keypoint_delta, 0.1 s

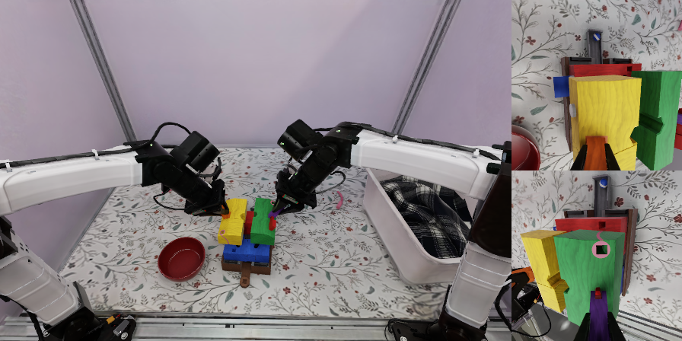R 54 469 406, -47 88 5, 88 47 -11, 15. L -89 486 417, 45 87 21, 89 -44 -9, 15. Camera 649, 0 64 77, 100 1 0

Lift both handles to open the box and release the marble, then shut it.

R501504498513508497486493501 L500500500486507501514493499
